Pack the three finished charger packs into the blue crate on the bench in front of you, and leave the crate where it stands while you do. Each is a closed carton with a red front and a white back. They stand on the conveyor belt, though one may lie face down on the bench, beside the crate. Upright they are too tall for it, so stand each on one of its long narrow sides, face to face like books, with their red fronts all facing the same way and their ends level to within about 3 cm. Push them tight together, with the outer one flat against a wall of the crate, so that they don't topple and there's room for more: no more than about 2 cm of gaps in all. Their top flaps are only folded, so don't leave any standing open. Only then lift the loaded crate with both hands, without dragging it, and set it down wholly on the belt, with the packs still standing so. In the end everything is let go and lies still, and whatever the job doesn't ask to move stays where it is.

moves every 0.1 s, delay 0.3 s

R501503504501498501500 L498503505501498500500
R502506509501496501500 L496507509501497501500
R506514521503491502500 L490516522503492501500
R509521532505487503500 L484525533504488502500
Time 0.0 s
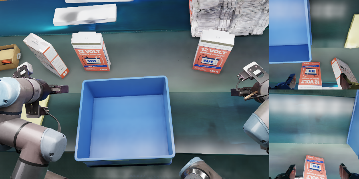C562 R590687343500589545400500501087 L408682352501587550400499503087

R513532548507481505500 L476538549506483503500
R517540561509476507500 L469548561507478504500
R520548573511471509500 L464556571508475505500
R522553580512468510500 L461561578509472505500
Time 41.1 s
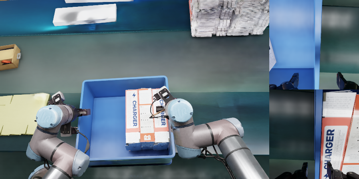C562 R524734349499591542400500499042 L416734348500590543400500499077

R500503500 L500503499500500500465
R500506500 L500506499499500501465
R500514500 L500513498499499501465
R500521500 L500519498
R500525500 L500524499500499500481
R501528500 L500526499
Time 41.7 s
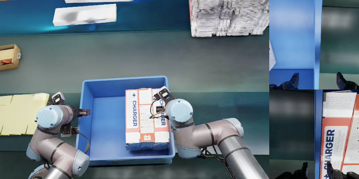C562 R524735348499591542400500499042 L416735347500591542400500499068

R501524500 L500523499
R500520500 L500519500
R500513500 L500512500
R500508500 L500507500
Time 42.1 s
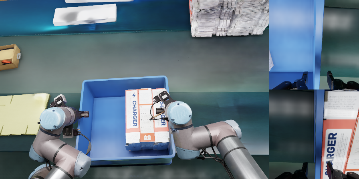C562 R524740348499591542400500499042 L416741347499591542400500498042

R500504500 L500504500
hold
hold
hold
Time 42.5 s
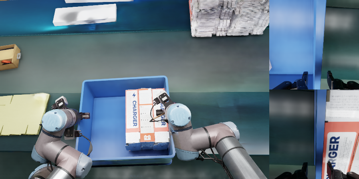C562 R524744348499591542400500499042 L416744347499591542400500498041

hold
hold
hold
R500500500500500499460 L500500500500500500460
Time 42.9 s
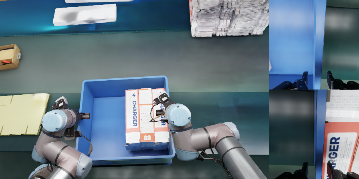C562 R524744348499591542400500499042 L416745347499591542400500498041

R500501500500500499460 L500501500500500500460
R500501500500500499460 L500501500500500500460
hold
R500500500500500500471 L500500500500500500475
R501499501500500500485 L499500500500500501487
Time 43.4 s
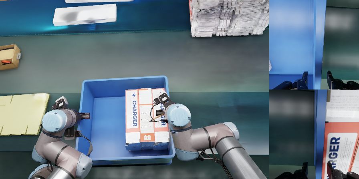C562 R524745348500591542400500499035 L416745347499591542400500498033

R501499501500500500487 L499500500500500501487
R501499501500500500487 L499500500500500501487
R501497501500500500487 L499498500
R501494501 L499495500
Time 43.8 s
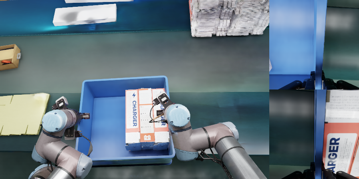C562 R523745348500591542400500498012 L416745347500591542400500498013

R501488502 L499489501
R501483503 L499484503
R502475512 L500476511
R502470520 L500471519
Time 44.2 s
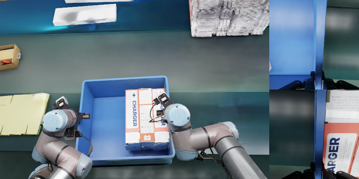C562 R523745348500591541400500498013 L416745347499591542400500498013

R502469535 L500471535
R501470547 L499472548
R501475563502501500490 L499477565500501500490
R501480576 L499481579
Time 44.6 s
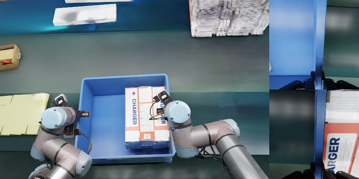C562 R523741350500591541400501498013 L416740349499591542400499498013

R501485586 L499487591
R501490594501502500490 L499491599
R501492599 L499494604501501499490
R501494602 L499496607
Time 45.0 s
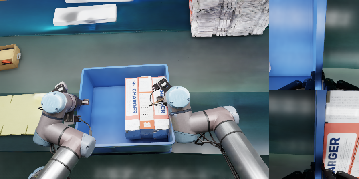C562 R524736363500591541400501499013 L416735362499591541400499499013

R501495603502502501490 L499497609501502499490
R501496604 L499497609
R501496604 L499498609
R501496604501502500490 L499498609
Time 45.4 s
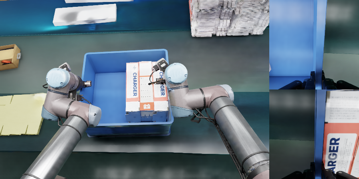C562 R525734385501591541400501500013 L417734386499591541400499500013

R501496604 L499498609501502500490
R501496603 L499498609
R502497601 L499499607
R502497599501501500490 L500499604
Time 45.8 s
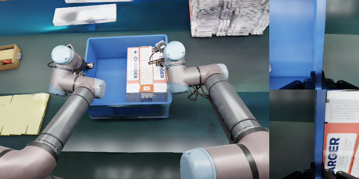C562 R526735410501591541400501501013 L418734412500591541400500501013

R502500594 L500502598
R501502590 L499504593
R501507578 L499509580
R501510568 L499513568501501500490
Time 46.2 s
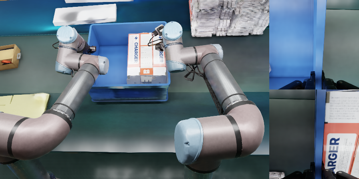C562 R527735434502591541400501502013 L419734438500591541400499502013

R501513552 L499516552
R502515539 L500518539
R502515526 L500518525
R502514517 L500517516
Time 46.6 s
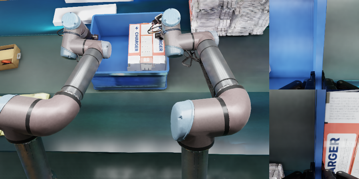C562 R527738453502591541400501503013 L420737457500591541400499503013

R502511510 L500513510
R502507507 L500510506
R502504505 L500507504
R502503503 L500505503
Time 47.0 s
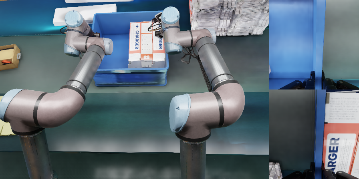C562 R527743460502592540400501503013 L420743464500591541400499503013

R501502502 L499503501
R501500502 L499501501
R501498502
R501498502
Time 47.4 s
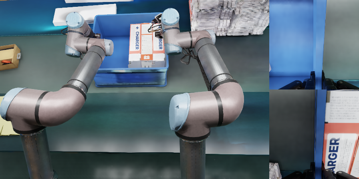C562 R528746461502591541400501503013 L420745465501591541400499503013

R501498501
R501498501
R501498501
R501498501
R501498501
R501498501
R501498501
R501498501
R501498501
R501498501
R501498501
R501499501501501501537 L500500500500500500537
R501499501501501501537 L500500500500500500537
R501498501501501501537 L500500500500500500537
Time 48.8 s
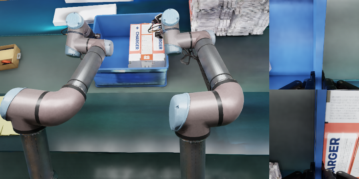C562 R528746461502591541400501503013 L420745465501591542400499504013

R502497501501501500537 L500499500500500500537
R500500500500500500527 L500500500500500500525
R500500500500500500513 L500500500500500500509
hold
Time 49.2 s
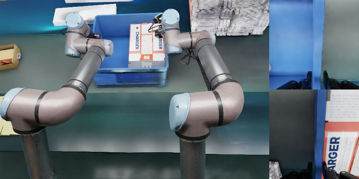C562 R528746462502591542400501503029 L420745465501591542400499503033

hold
R500497499 L500496499
R500493498 L500492499
R500480496 L500480496
R500469493 L500468494
R500452484 L500450485
R500441476 L500439477
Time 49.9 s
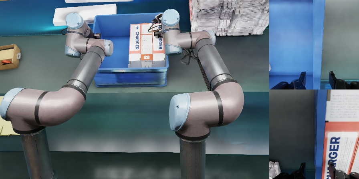C562 R528745462502591542400501503049 L419745465501591541400499503050

R500432465 L501430466
R499427458 L501425459
R499437459 L502435461
R500448464 L501446465
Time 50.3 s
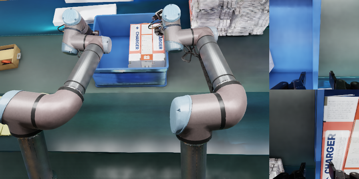C562 R528735459502591542400501503049 L419735462501591541400499503050

R500465475 L501463476
R500479484 L501477485
R500489490 L502487491
R499495494 L502493495
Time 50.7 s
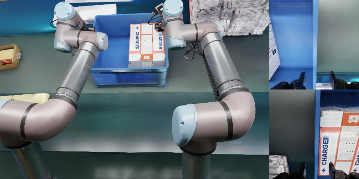C562 R527719450502590543400501503049 L419720453501591542400499503050

R499498496 L502496497
R499500498 L501498499
L501499500
hold
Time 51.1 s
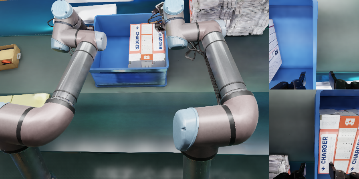C562 R527715447502591542400501503049 L419716451501591542400499503050

hold
hold
hold
hold
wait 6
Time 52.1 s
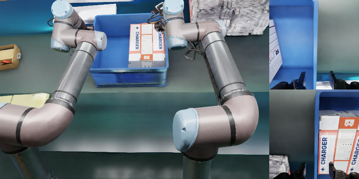C562 R527716447502591542400501503049 L419715450501591542400499503050

hold
hold
hold
hold
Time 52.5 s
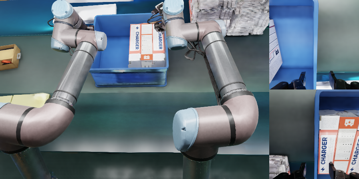C562 R527716447502591542400501503049 L419715450501591542400499503050

done
